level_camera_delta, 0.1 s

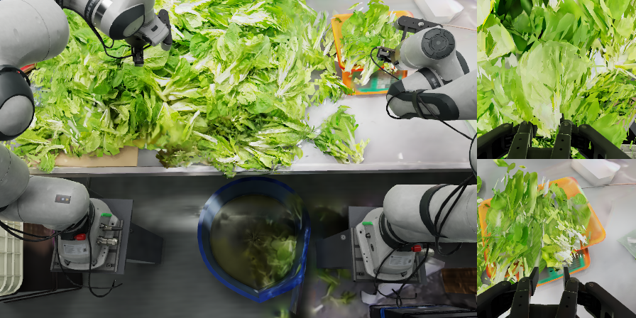R 487 991 644, 13 88 45, 96 0 -29, 40. L -327 1000 655, -26 97 -4, 18 1 -98, 32. Camera 1193, 0 95 31, 100 0 0

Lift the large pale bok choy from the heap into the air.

R500499498500500500499 L500500500500500500499
